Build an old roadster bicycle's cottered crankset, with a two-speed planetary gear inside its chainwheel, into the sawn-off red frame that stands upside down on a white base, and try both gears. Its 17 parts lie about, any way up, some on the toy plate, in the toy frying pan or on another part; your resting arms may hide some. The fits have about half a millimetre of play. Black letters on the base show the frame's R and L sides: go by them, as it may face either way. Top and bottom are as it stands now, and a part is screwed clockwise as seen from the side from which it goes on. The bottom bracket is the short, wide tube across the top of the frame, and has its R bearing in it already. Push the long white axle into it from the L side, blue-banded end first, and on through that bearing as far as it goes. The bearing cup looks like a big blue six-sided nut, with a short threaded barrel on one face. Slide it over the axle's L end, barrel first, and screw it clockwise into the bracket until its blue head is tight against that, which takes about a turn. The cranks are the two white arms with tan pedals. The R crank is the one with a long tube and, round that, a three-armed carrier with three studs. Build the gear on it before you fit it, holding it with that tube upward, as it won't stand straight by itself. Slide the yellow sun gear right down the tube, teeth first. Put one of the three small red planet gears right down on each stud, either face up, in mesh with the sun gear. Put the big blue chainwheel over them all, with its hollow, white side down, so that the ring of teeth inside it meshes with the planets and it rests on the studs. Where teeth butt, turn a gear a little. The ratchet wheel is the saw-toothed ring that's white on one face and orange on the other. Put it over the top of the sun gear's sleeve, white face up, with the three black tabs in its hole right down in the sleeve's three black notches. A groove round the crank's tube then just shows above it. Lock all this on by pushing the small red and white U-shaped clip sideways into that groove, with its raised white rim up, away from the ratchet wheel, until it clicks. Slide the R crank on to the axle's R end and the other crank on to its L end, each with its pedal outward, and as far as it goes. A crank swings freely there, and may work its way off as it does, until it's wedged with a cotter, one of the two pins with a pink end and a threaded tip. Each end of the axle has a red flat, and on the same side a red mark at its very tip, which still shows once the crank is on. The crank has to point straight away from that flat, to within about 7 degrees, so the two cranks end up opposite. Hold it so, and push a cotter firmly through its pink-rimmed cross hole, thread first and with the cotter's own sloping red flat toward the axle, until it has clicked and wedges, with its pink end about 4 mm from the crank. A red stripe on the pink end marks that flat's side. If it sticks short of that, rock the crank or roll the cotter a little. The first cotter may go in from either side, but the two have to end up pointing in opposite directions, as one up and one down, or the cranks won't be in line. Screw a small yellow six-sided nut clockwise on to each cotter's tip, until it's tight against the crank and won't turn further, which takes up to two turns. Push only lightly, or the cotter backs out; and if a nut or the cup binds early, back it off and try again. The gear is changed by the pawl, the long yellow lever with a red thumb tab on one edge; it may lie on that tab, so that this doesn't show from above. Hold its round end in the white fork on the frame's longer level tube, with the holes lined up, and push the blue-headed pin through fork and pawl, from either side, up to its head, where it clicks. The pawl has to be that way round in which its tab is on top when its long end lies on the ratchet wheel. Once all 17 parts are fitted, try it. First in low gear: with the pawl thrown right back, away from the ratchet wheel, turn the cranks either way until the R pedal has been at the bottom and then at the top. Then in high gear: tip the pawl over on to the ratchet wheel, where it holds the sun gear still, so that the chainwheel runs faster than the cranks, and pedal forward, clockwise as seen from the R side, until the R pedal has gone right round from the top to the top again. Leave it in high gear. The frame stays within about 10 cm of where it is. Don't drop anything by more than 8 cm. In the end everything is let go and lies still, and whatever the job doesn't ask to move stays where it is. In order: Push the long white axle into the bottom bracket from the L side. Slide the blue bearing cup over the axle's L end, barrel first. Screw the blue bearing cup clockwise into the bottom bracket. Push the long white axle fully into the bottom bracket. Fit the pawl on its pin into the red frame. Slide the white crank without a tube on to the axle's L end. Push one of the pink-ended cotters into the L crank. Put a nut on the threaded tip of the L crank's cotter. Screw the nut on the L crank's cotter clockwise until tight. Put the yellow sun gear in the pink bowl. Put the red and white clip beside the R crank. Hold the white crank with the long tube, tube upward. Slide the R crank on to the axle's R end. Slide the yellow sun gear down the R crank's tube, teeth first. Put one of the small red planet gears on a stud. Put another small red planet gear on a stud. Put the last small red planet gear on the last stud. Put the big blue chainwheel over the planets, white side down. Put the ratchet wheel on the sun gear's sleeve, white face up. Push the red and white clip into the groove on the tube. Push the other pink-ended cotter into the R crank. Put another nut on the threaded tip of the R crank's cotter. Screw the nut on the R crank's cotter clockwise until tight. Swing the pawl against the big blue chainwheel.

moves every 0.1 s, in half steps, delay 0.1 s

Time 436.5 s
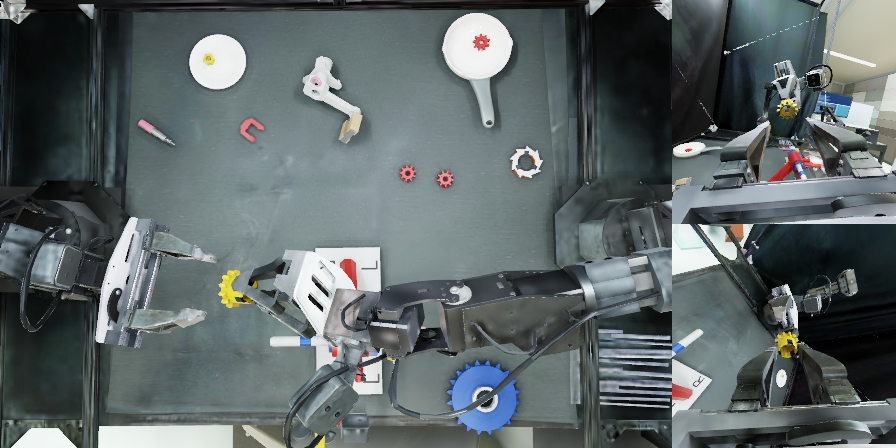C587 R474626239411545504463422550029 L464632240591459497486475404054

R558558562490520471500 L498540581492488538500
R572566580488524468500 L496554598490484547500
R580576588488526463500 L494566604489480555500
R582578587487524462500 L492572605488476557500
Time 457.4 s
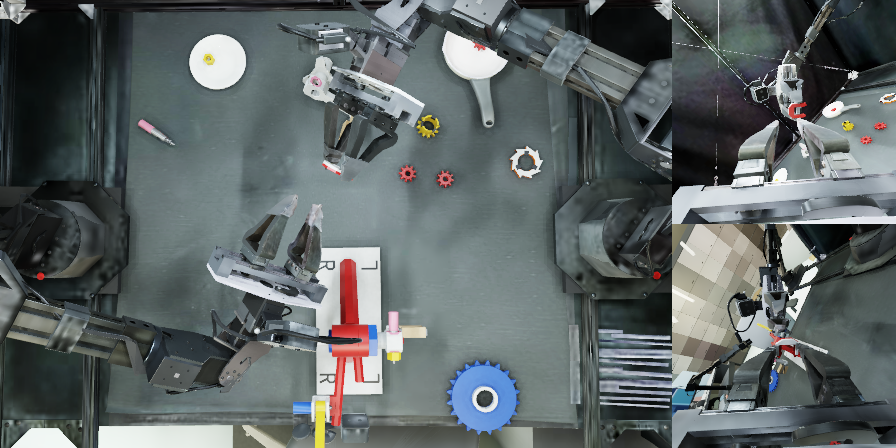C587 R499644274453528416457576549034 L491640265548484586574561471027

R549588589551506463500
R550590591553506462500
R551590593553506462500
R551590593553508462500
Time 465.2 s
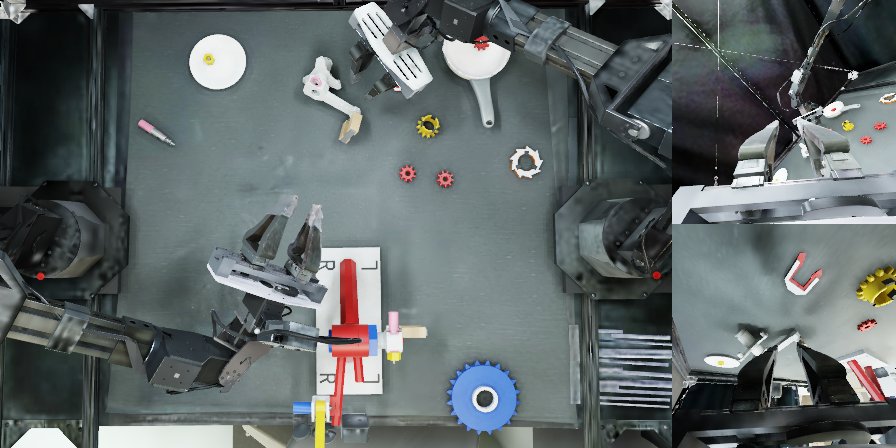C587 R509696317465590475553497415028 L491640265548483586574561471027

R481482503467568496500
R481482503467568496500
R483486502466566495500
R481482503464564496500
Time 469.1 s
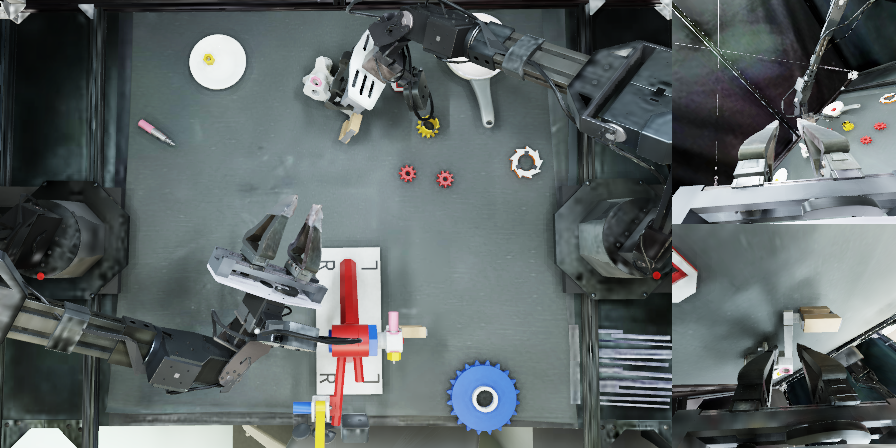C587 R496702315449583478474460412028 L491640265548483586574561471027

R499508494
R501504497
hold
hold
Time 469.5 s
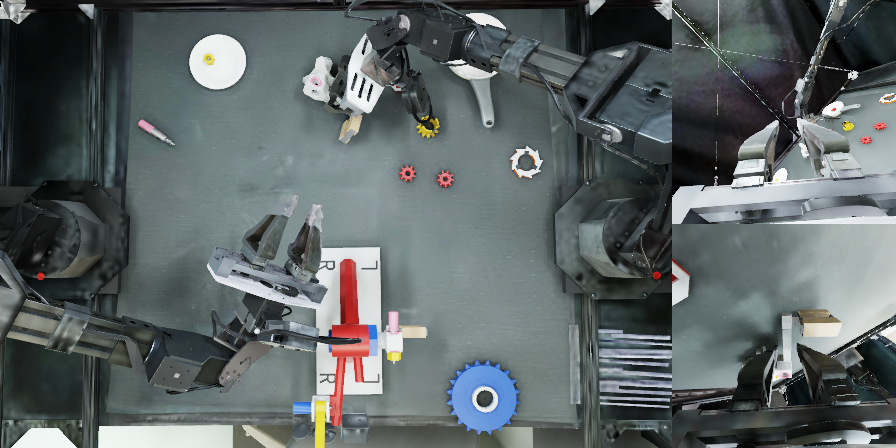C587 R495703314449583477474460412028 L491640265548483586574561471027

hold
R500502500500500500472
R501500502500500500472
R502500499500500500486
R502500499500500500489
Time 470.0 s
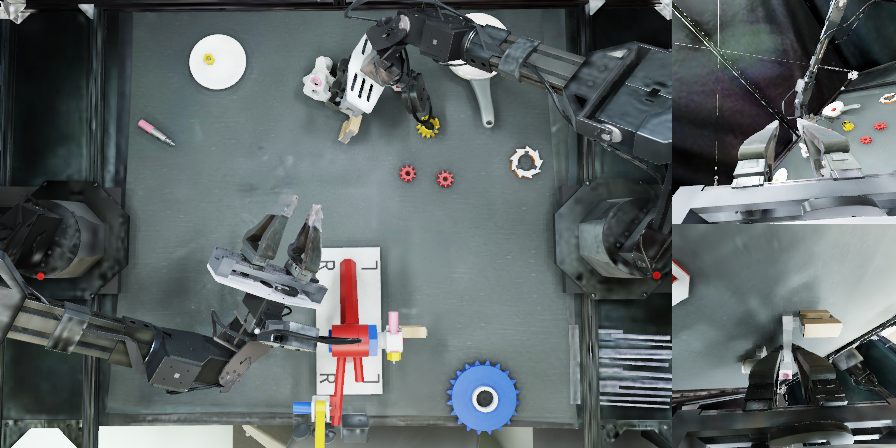C587 R495703314449583477474460412011 L491640265548483586574561471027

R500500500500500500489
R501500502500500500489
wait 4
R500476500
R501452497
R499432498
R495416503
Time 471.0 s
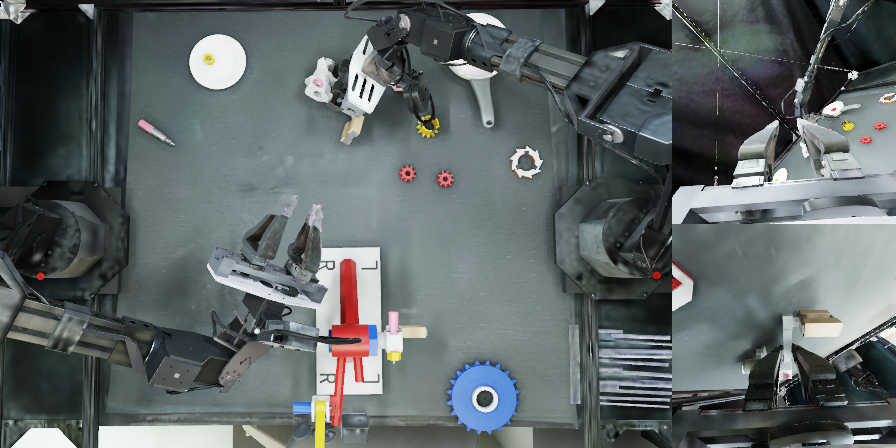C587 R496702313451584476474460412011 L491640265548483586574561471027

R492432506503502505490
R492454506503502505490
R491470504503502505490
R491472504504502504490
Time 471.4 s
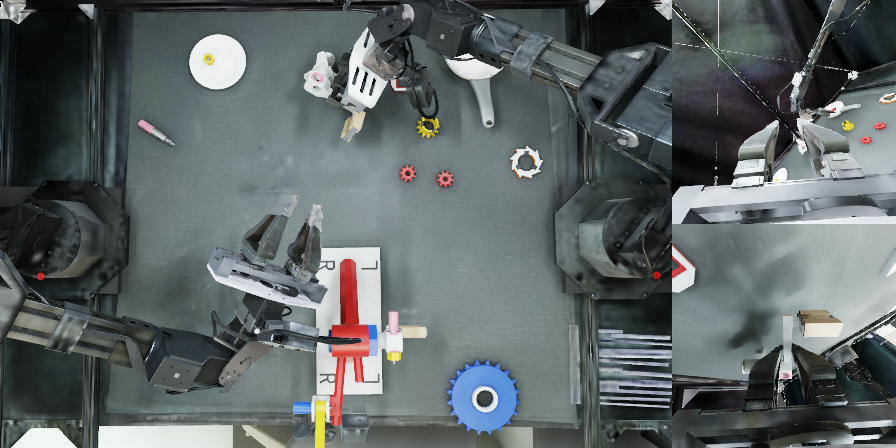C587 R496696313451584476474460412011 L491640265548483586574561471027

R494474505
R493472508503502505490
R494480505
R496488502
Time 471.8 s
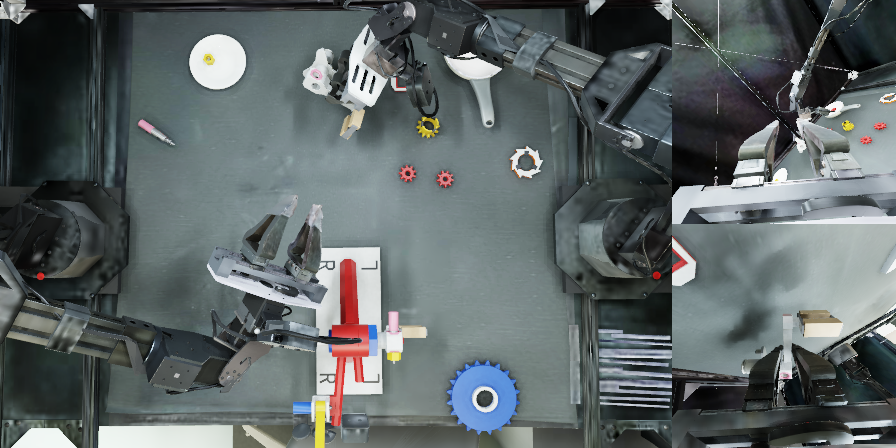C587 R496694314450584477474460412011 L491640265548483586574561471027

R496490500
R499496498
hold
hold
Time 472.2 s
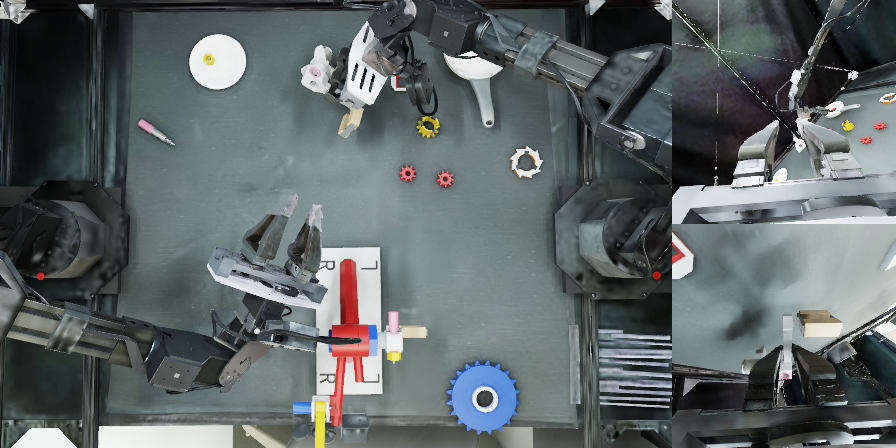C587 R495692314449583477474460412011 L491640265548483586574561471027

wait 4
R494484487509490504490 L496500504487498491500
R488468472518478509490 L488500508472496480500
R482450455528464515490 L481498512455492469500
R480440438534456519490 L476494514444490461500
R478436433537452520490 L476494514441488458500
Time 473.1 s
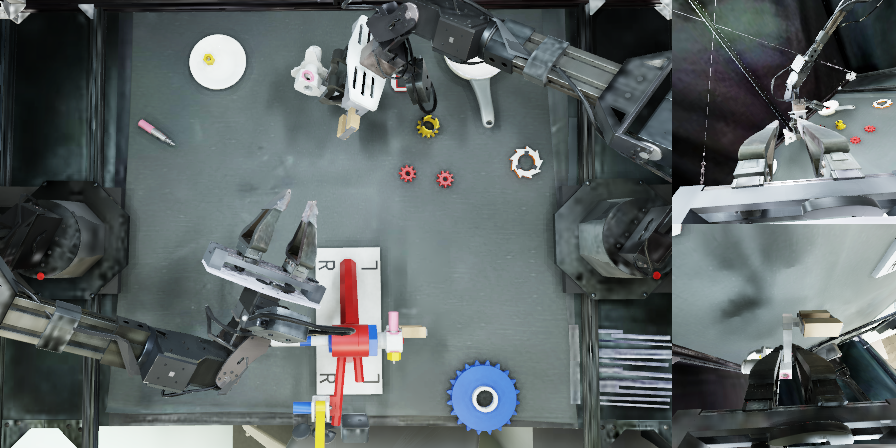C587 R493685310446582480490470405011 L488641267543494590581546464027

R478434435537452520490 L476496514438488457500
R478438435537452520490 L476498514438488457500
R481438436537452520490 L475498517438490457500
R480440438537454520490 L475496522439488459517
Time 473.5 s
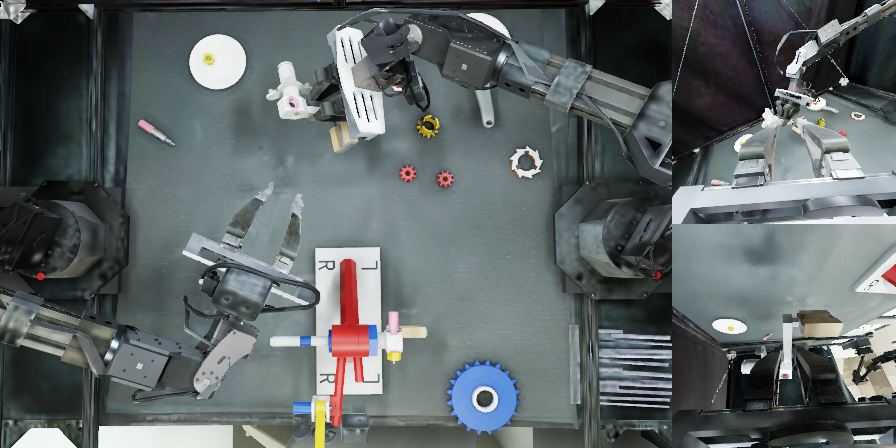C587 R488671298441578481522493403011 L483642269539517591591509459027

R480442438537454520490 L476498519439488459517
R482452451530462516490 L476500519439488459509
R483462462525470514490 L476502519440490461500
R488480481515484508490 L473506518441490463500
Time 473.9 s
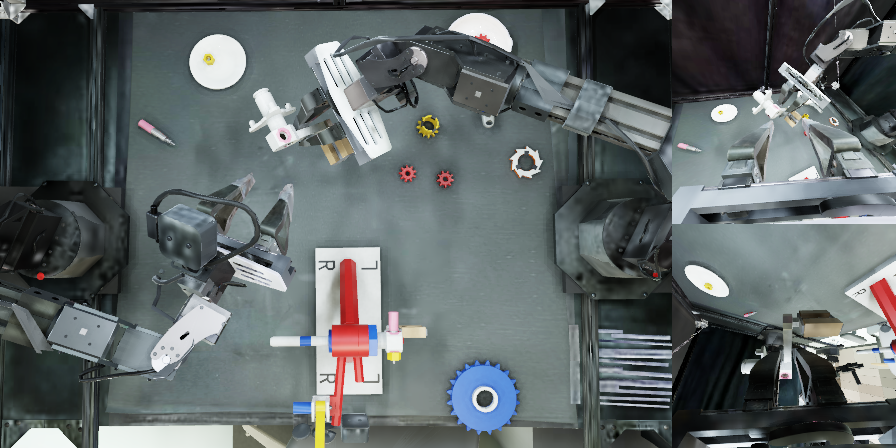C587 R485661288437575479546514412011 L479641271540539583590470470044

R493492495508492503490 L473508518441490463500
R496498502505496502490 L475510517441490463500
R497502504 L477512516441490463500
R496502506 L478514518442490464500
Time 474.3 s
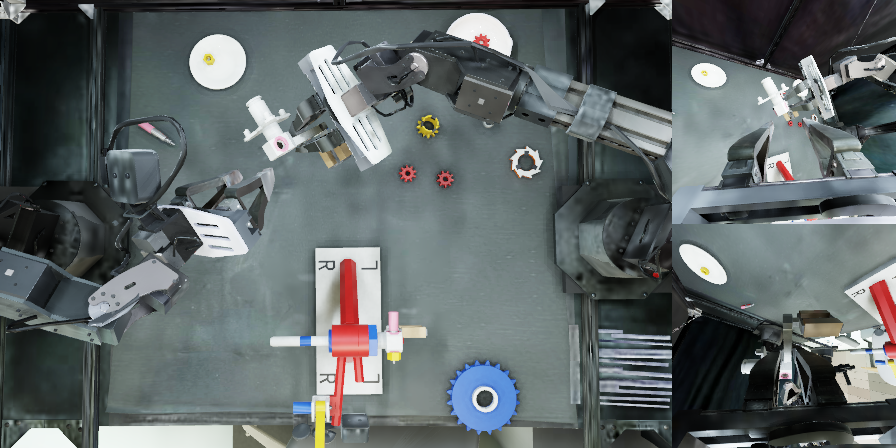C587 R484659286436574479550519415011 L475641274548556568580440493044

R497504504 L482516518442490464500
R497502504 L501526524458494474500
R497504504 L520540530475496486500
R499504503 L519536520488500495500
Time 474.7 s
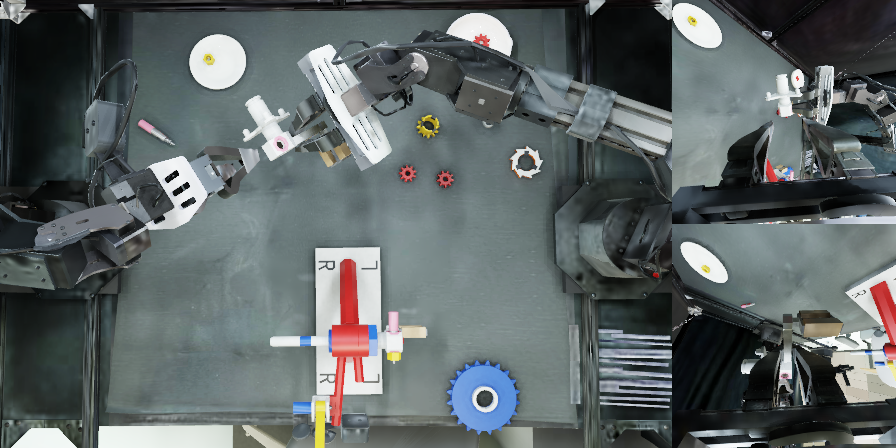C587 R484659286436574480550520416011 L472642278557563552565426518044

R498504501 L511526508
R498504501 L507518501
R500504500 L504514500
R500506500 L503514501
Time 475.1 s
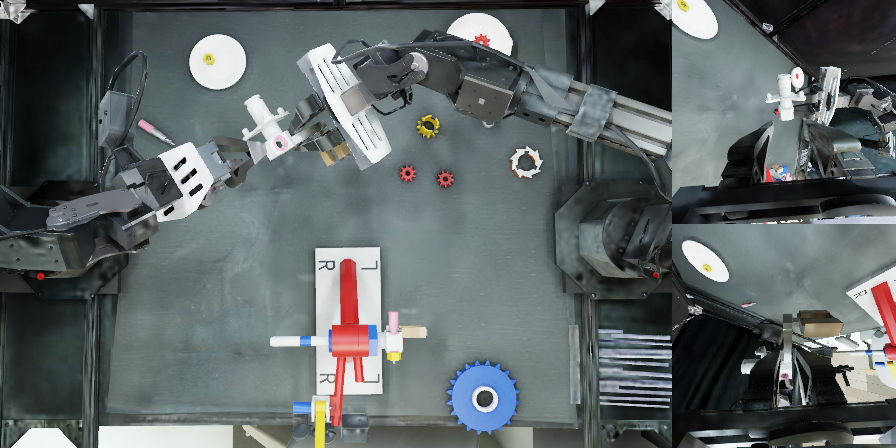C587 R484658286436574480550521416011 L474644279559564550563425521044

R500508500 L501510502
R500506500 L501508502
L501504502
hold
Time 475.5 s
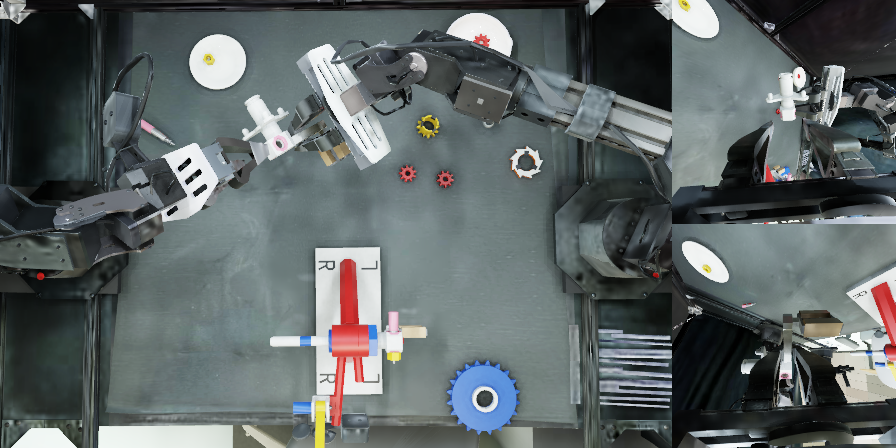C587 R484659286436574480550521416011 L474646279558565550564426521044

hold
hold
hold
L513510507504498494500
L522520513504496489500
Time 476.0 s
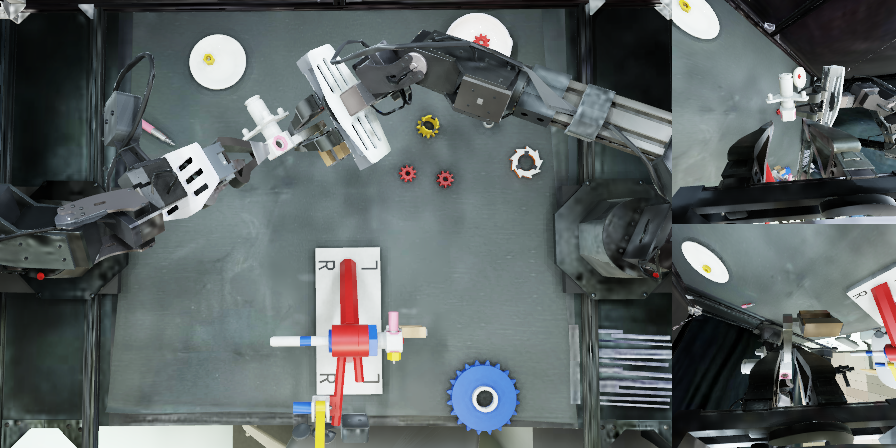C587 R484659286436574480550521416011 L475646280558564550564426521044

L523522515505496488500
L519518515505498493500
L517514512504500494500
L514512511
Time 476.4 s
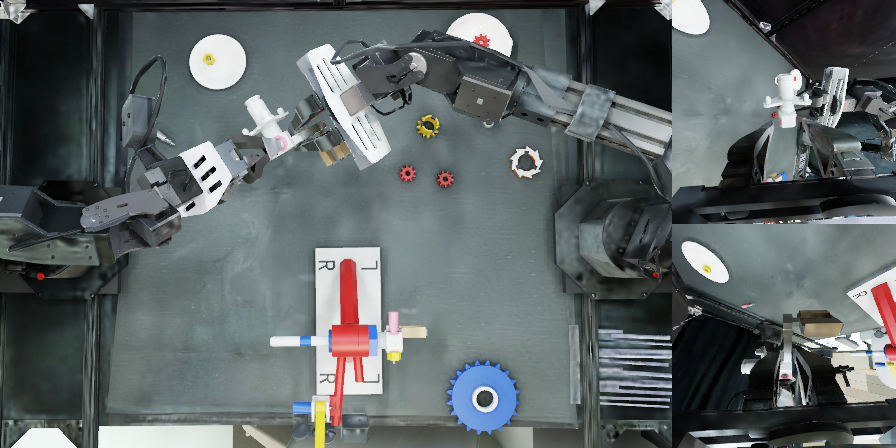C587 R484659286436574480550521416011 L478650282561560553559422520044

L509508509
L509506509
L509506509
L509508509
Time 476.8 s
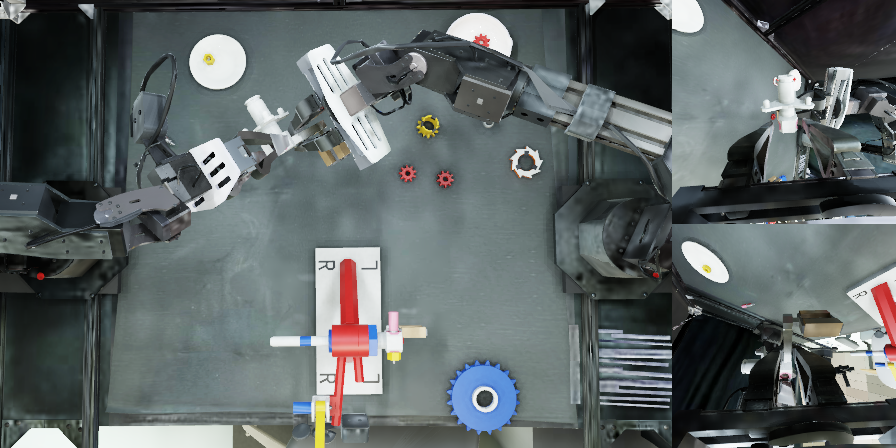C587 R484659286436574480550521416011 L480652284561559553559422520044

L509506509
L505502506
L504500503
L502494499
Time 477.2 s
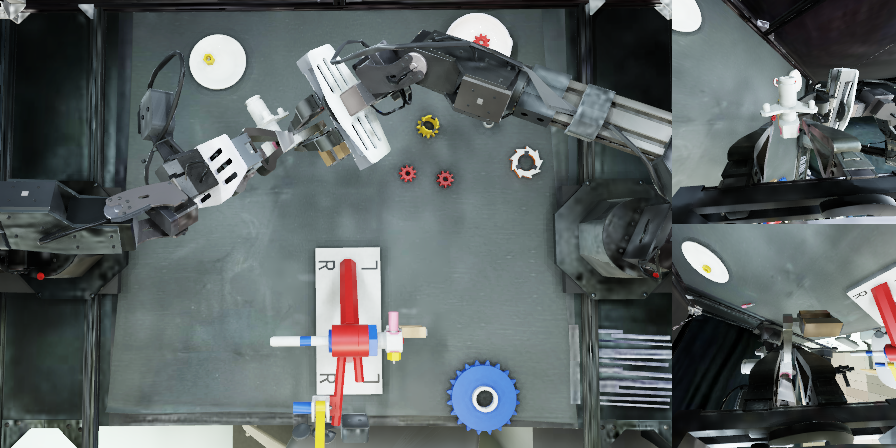C587 R484659286436574480550521416011 L481653285561559553559422520044

L500496500
L502496499501498497460
L502494499500498496460
L502496499499500498471
